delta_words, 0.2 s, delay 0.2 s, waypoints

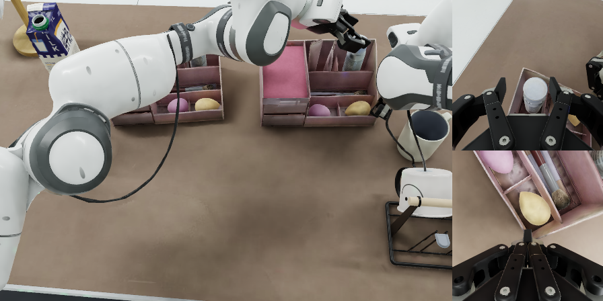R 299 808 562, -17 98 12, 52 -1 85, 0. L 260 709 701, 75 63 20, 24 2 -97, 64. Camera 863, -3 86 50, 100 4 0

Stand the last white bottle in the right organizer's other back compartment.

R right 4 up 34 near 2 tipaway 0 open 42 L left 3 up 19 near 7 tipnear 1 cw 1 tipleft 1 open 5
